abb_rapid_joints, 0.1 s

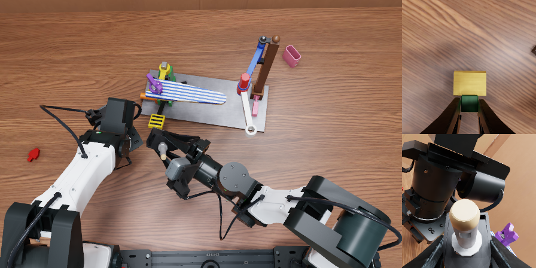R joints 54 100 27 76 -2 -40, 257 107 188, 56 83 5, 61 -46 64, 40. L joints -10 87 45 -29 -14 -38, 308 234 51, 35 16 -92, 51 -86 4, 15. Camera 27 32 912, 33 -1 -95, -2 -100 0
T_ROB_R: MoveAbsJ [54.0,99.9,27.4,75.5,-2.4,-40.0], vmax, fine, tool0;
T_ROB_R: g_MoveTo 39.8;
T_ROB_L: MoveAbsJ [-10.4,86.8,44.7,-28.5,-13.7,-38.3], vmax, fine, tool0;
T_ROB_L: g_MoveTo 15.0;

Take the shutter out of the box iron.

T_ROB_R: g_MoveTo 0.0;
T_ROB_L: MoveAbsJ [-9.9,89.0,42.6,-26.0,-14.9,-37.4], vmax, fine, tool0;
T_ROB_L: g_MoveTo 0.0;
